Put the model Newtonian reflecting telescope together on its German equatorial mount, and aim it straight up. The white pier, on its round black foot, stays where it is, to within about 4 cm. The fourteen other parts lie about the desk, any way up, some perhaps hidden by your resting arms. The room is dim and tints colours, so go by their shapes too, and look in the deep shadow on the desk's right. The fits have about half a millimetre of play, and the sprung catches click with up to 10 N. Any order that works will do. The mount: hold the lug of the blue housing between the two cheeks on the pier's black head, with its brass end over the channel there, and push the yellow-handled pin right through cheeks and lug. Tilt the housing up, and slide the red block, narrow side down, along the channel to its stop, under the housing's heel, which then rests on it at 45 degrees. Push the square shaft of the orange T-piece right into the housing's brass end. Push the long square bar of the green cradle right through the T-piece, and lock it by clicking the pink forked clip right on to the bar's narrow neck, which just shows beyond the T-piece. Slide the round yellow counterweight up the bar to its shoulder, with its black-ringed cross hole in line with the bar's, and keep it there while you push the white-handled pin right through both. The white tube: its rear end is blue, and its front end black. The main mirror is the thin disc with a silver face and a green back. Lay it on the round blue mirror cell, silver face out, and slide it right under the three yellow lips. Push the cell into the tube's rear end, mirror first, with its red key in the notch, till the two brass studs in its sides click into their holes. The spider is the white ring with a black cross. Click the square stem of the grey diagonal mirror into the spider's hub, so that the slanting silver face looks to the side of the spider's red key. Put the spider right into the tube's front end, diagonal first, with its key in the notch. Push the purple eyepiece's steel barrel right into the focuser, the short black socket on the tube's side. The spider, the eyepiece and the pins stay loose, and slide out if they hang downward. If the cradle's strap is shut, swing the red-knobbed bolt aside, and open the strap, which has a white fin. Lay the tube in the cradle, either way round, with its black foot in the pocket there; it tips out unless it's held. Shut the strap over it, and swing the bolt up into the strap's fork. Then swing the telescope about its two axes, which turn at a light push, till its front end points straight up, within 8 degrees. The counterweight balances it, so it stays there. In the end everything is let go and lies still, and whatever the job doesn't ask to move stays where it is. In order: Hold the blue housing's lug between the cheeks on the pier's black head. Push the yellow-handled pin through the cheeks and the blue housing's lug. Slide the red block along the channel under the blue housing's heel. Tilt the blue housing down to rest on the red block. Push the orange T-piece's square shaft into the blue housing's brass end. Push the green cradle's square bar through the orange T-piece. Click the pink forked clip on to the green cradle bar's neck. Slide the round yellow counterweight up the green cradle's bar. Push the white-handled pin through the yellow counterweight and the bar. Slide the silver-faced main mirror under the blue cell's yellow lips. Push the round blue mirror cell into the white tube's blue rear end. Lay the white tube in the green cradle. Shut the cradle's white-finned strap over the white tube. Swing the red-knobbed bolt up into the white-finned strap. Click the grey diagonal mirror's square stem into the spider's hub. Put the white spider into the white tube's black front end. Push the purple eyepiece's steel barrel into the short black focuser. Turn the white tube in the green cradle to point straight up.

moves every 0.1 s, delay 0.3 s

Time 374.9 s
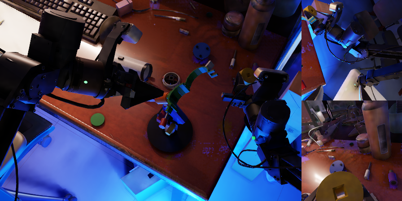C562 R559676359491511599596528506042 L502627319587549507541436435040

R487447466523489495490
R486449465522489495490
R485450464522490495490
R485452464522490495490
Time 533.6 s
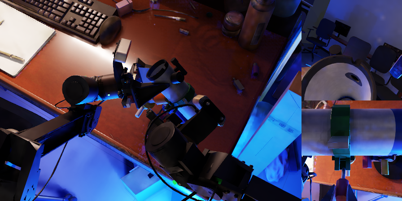C562 R508662324484559579563568462014 L509653343597478501491458410056

R509493507503504499500
R509493507504505499500
R509493507504505499500
R509493507504505499500
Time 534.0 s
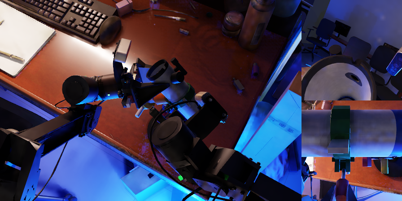C562 R508662324482560578563568462014 L509653343597478501491458410056

R509493507504505499500
R509493507504505499500
R509493507503505499500
R508494507503504499500
R505496505502503500500
R503497503
R503497503
R502498503
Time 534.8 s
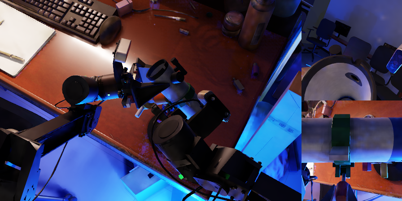C562 R510661325484559579563568462014 L509653343597478501492458410056

R502498502
R502498502
R501498502
R501498502
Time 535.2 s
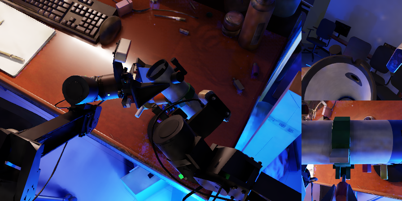C562 R510661325485559580563568462014 L509653343597478501492458410056

R501498501
R500499501
hold
hold
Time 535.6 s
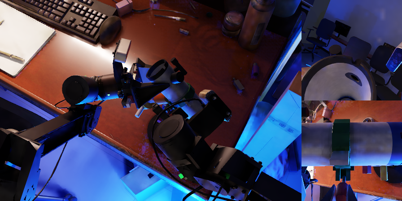C562 R510660325486558580563568462014 L509653343597478501491458410056

hold
R499499500500500501514
R499499500500500501509
R494503497500499501500
R489507493499498500500
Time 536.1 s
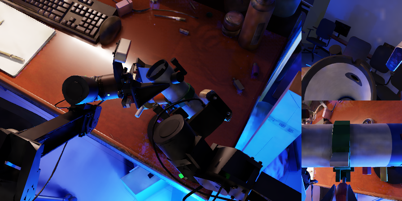C562 R512660326488557581562568461019 L509653343598478500491458410056

R488508492499498500500
R489510492498498500500
R490509494498498501500
R490509495497497501500
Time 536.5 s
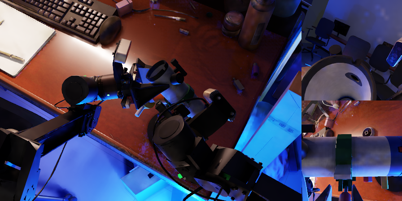C562 R512658326492554584562569462023 L509653343598478500491459409056

R490508495496496501500
R490508495496496501500
R491508494496496501500
R491508494496495501500
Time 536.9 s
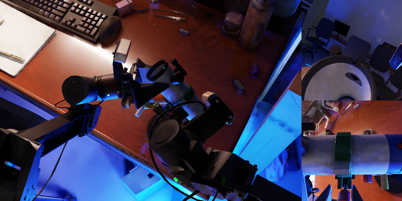C562 R512659326494553585562569462023 L509653343598478501491458410056

R491508494496495501500
R491508494496495501500
R491508495496495501500
R490507495496495501500
R490507494496495501500
R490508494496495501500
R490508494496495501500
R489508494497497500500
R487510493499498499500
R487511492499499499500
R487511493500500499500
R488511493500500499500
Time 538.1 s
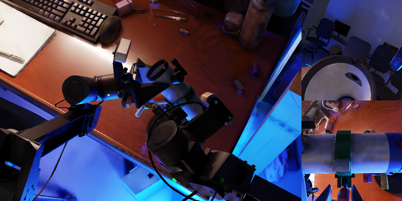C562 R511659326496552586562568462023 L509653343598478501491458410056

R488511493500500499500
R489510494
R491509495497497500500
R492508495496496501500
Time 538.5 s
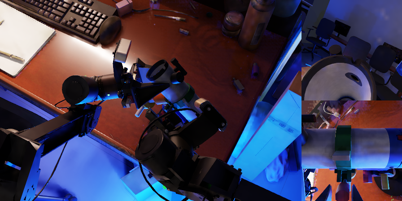C562 R510660325501548588562568462023 L509653343598478501491458410056

R491508495496496501500
R491508495496496501500
R492508495496496501500
R492508495496496501500
R491508495496496501500
R491508495496496501500
R492508495496496501500
R492508495496496501500
R491508495496496501500
R491508495496496501500
R492509495496496501491
R492509495495496501491
R492509495496496501486
R491509495496495500488
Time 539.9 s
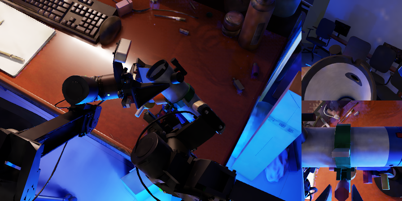C562 R510661325502547588562568462019 L509653343598478501491458410056

R491509496496495500489
R491509496496496501494
R491509495496496501494
R491508495496496501494
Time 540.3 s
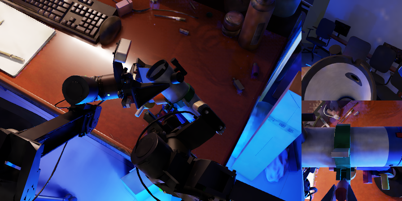C562 R510661325502547588562568462014 L509653343598478501491458410056

R491508496496496501490
R491509496496496501490
R491509495496496501490
R491509495496496501490
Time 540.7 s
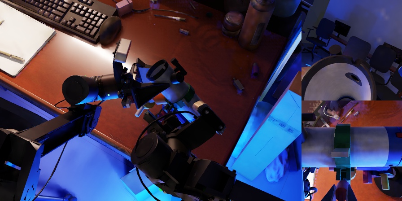C562 R510661325502547588562568462014 L509653343598478501491458410056

R491508496496495501490
R491509496496495501490
R491509495496496501490
R493508497493493502490
R494507498491491503490
R494507498488487505490
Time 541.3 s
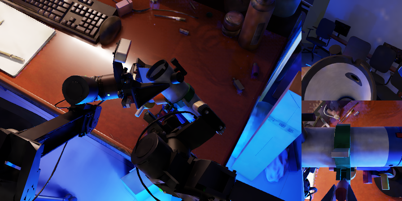C562 R510661325502547588562569462014 L509653343598478501491458410056

R495506499487485506490
R496506500486485506490
R496506501487485506490
R495506499491489504490
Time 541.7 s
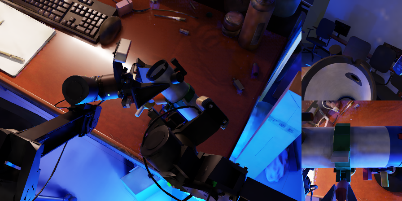C562 R511660325491554584562569462014 L509653343598478501491458410056

R495506499492490503490
R496505500490489504490
R496505501490489505490
R496505501491490504490
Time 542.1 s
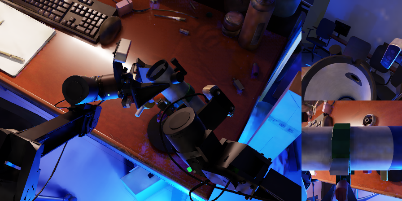C562 R511660327479561576562569462014 L509653343598478501491458410056

R496505500493492503490
R496504500495494502490
R496504499497496501490
R496504499498497501490
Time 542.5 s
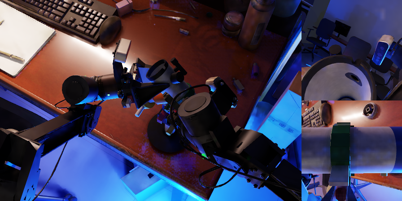C562 R512660328469566568562568462014 L509653343598478501491458410056

R496505499498497501490
R495504499498497501490
R495504499498498500490
R495504499
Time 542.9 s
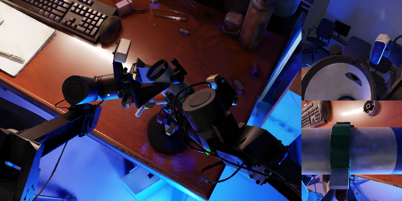C562 R512660328467567567562568462014 L509653343598478501491458410056

R496504499
R496504499
R496504499
R496504499
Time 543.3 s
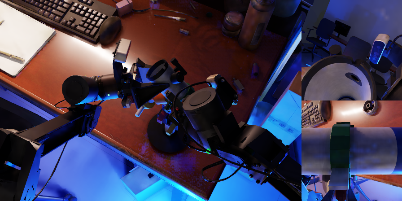C562 R512660328467567566563568462014 L509653343598478501491458410056

R496504499
R496504499
R496504499
R496503499
R497503498
R497503498
R497503498
R497503498
R497503498
R497503498
R497503498
R497503498
R497503498
R497503498499498501514
R497503498499498501512
R497500494499498501509
R498492490
R500488486
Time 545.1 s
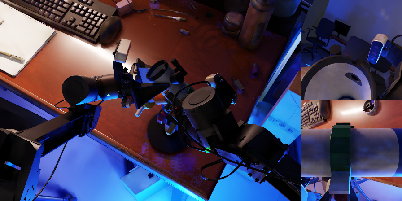C562 R512662329467568565563567461024 L509653343598478500491458410056

R503487483
R504486484
R504486485
R503490490
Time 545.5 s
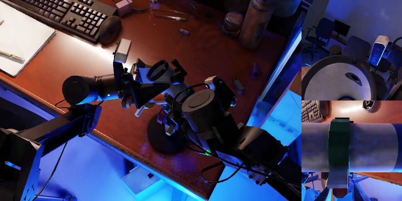C562 R512660325466568565564568463025 L509653343598478500491458410056

R502494494
R501495496
R501495496
R501495496
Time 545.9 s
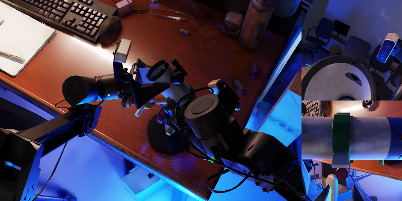C562 R512658323466568565563568463025 L509653343598478500491458410056

R501495496
R501495496
R500496497
R500497497
R500497497
R500497498
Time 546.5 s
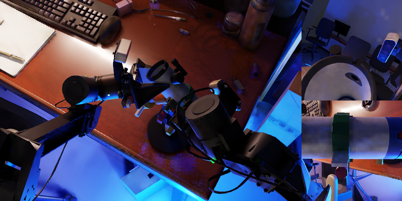C562 R513658322466568565563568462025 L509653343598478501491458410056

R500498498
R500498499
R500498499
R500498499
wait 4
L499500500500500500518
L499500500500500500518
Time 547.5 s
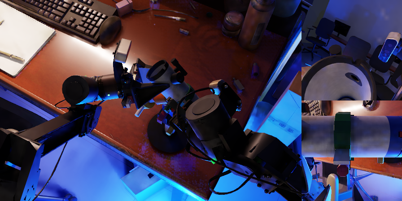C562 R513657322466568565563568462025 L509653343598478501491458410056

L500500500500500500515
L502499497
L503499496
L503498496
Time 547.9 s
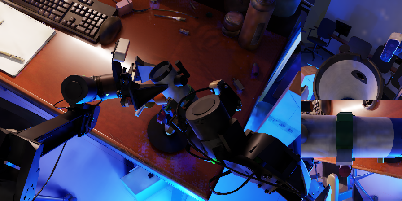C562 R513657322465568565563568462025 L508653344598478502492457410072

L503498496
L503498496
L503498496
L503498496
L501498497
L501498498
L501498498
L501498498
L501498498
L501498498
L500498498
L500498499
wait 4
R507496494500500499508 L497499496
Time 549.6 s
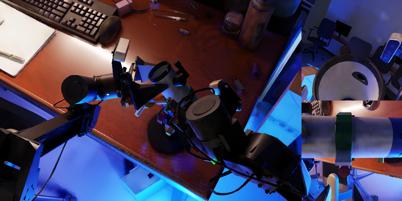C562 R513657322465568565563568463025 L508653344598478502492457410073

R514491488500499498508 L493498493
R525499492500497494500 L489500493
R533510499499495490500 L485500496
R536518501498493488500 L484502499
R533520504499491488500 L484503498
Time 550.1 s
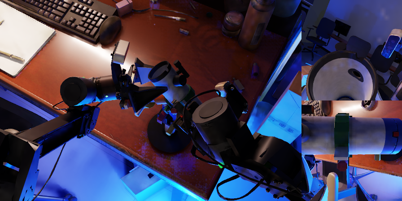C562 R517654319466568565564568464032 L507653342598478501491458410073

R531521508500490488500 L484504498
R529521511500490488500 L485504498
R526520515501489488500 L487505499
R523521519502488489500 L489505499
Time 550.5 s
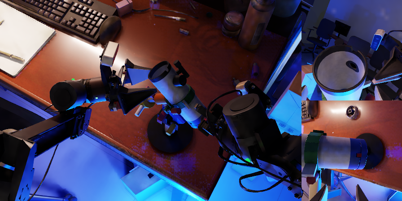C562 R531661320471574561576557467032 L501654342597478501491459409073

R520521521502488490500 L490505500
R518522522503488490500 L492505500
R518522524503487490500 L494505500
R516521523503487491500 L495504500
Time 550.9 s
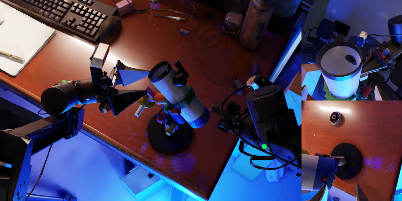C562 R542668326476577558586545476032 L496654341597478501491460409073

R515521524504487491500 L496503500
R515522525504487491500 L498502500
R515523525504487492500
R514523525505487492500
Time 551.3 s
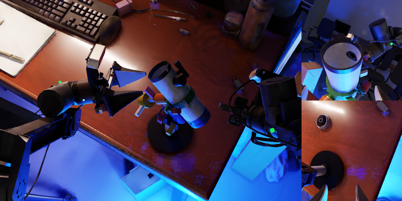C562 R550676335478579557593535489032 L494655341598478501492459409073

R513524526505486492500
R512524527505486493500
R512524527505486493500
R512524528506486493500
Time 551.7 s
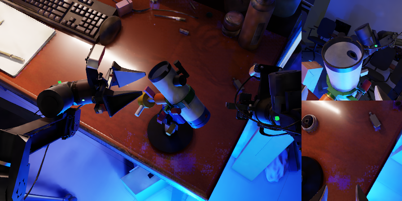C562 R557685344478579557597524504032 L494656341598479501492459409073

R511523528506487493500
R510521529507487493500
R510520529507487494500
R509519526506487495500
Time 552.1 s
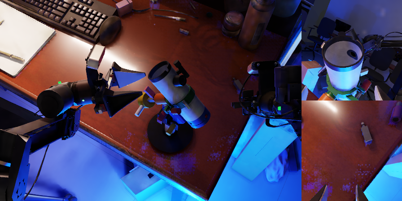C562 R563696354478579557597514519032 L494656341598479501492458410073

R505512518505491496500
R503510515504492497500
R502509514504493498500
R502510513503494498500
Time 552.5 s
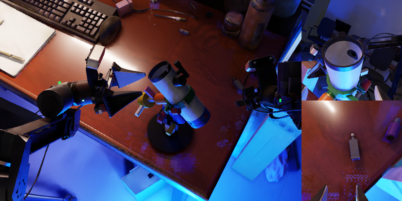C562 R567703362476578559595505531032 L494656341598479501492458410073

R502508511503495498500
R501506509503495499500
R500504506502496500500
R499503505
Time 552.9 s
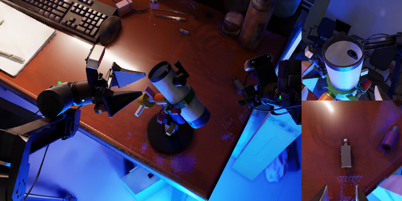C562 R569707367476577560593500537032 L494656341598479501492458410073

R498504505
R497506506
R497506506
R496504505
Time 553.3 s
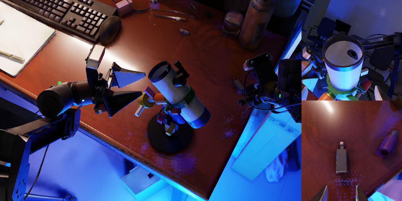C562 R569709369475576560592499539032 L494656341598479501492458410073

R497502503
R497501501
R498500501
R498500501
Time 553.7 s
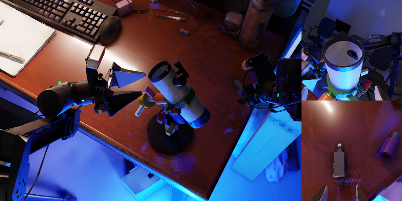C562 R569710370475576560592499539032 L494656341598479501492458410073

R498501500
R497501500
R498501500
R498501500
R498501500
R498501500
R497501500
R498501500
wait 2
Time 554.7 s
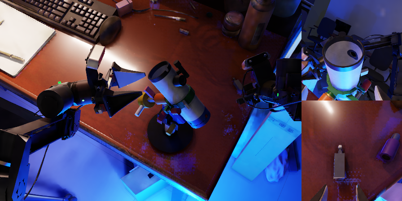C562 R569710370475576560592499540032 L494656341598479501492458410073

R496506503
R494510505499499502500
R493512507498500502500
R493509508499500503500
R495505506
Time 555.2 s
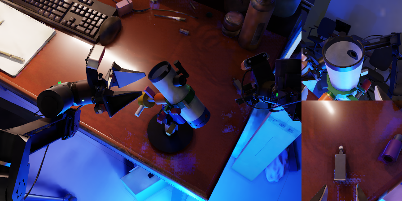C562 R568713371473576559591500541032 L494656341598479501492458410073

R496504505
R496504506
R497504505
R498503505
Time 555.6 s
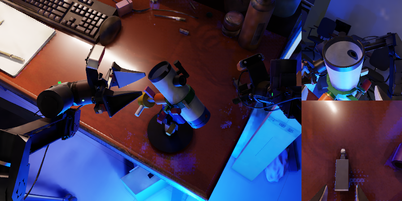C562 R566716373472576558591502541032 L494656341598479501492458410073

R498503505
R497504505
R497504505
R498503505
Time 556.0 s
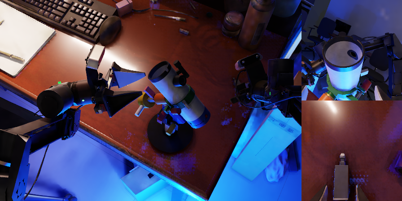C562 R566718375471576558591503541032 L494656341598479501492458410073

R499501504
R500500502
hold
hold
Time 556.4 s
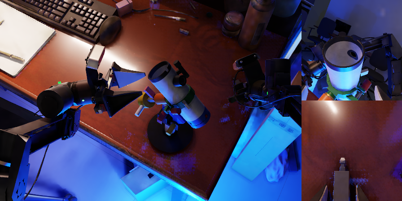C562 R565719376471576558591503541032 L494656341598479501492458410073

hold
R501500501499501500467
R501500501499501500467
R500500500499501500482
R500501499499501500486
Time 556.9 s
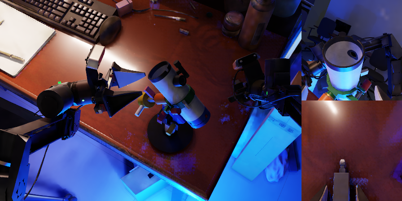C562 R565719377471576559591503541018 L494656341598479501492458410073

R500501499500500499486
R500501499500500499486
R501494499
R501488499501500498490
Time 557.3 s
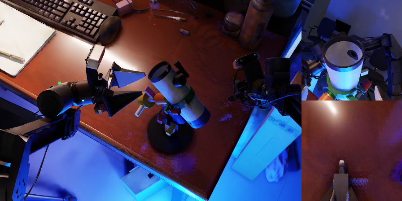C562 R565719377471576559591503541015 L494656341598479501492458410073

R498479499499503502490
R494471501498505505490
R490477500494508510490
R486487499492511514490
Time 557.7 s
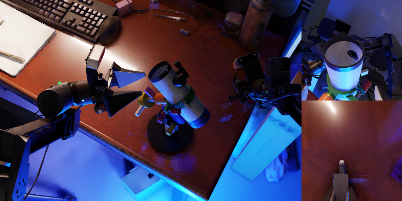C562 R565717377472576558592503540015 L494656341598479501492458410073

R484494498490512516490
R483496499490512517490
R484497499489512517490
R484497499488512516490
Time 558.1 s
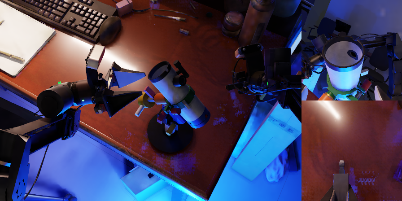C562 R561710378469576558594516529015 L494656341598479501492458410073

R484496499488512515490
R483496499488512515490
R483497499488512515490
R484498499487513515490
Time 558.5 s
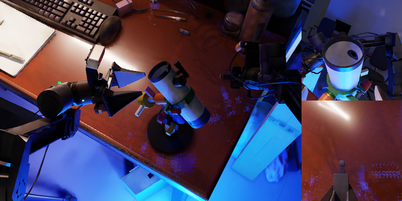C562 R555709379462575554592538512015 L494656341598479501492458410073

R484497499487513515490
R484497499487512515490
R484497500487512514490
R484497500486512514490
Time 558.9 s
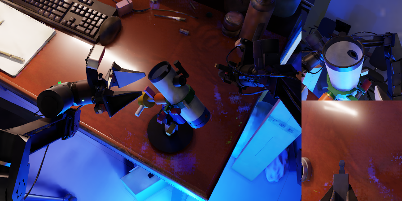C562 R549707379456575550582556489015 L494656341598479501492458410073

R484497499486512514490
R484497498485512514490
R484497499485512513490
R484496499485511513490
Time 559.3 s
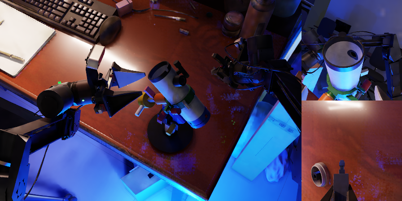C562 R543706380450574546568566468015 L494656341598479501492458410073

R484497498485511513490
R485497498484512512490
R485497499484512512490
R484497499484511512490
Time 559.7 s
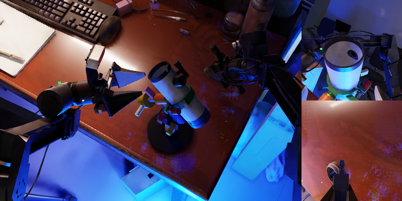C562 R538705381445572541550569448015 L494656341598479501492458410073

R484497498483511511490
R484497498483511511490
R485497498483511511490
R485497498482511511490
